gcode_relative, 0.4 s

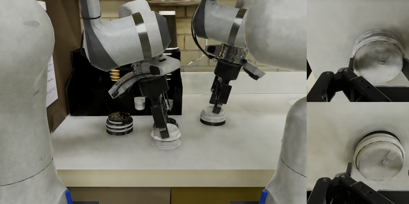R 469 -179 45, 2 24 -97, -100 9 0, 87. L 316 -11 39, -2 -24 -97, 100 -6 -1, 75. Camera -322 14 352, 94 1 -34, 1 -100 -1

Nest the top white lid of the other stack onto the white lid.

T1 G91 G1 X-0.2 Y-0.3 Z-2.6 A-0.2 B0.0 C-0.2 S47.6
T2 G91 G1 X0.3 Y0.0 Z-9.8 A0.0 B-0.1 C-0.3 S87.6
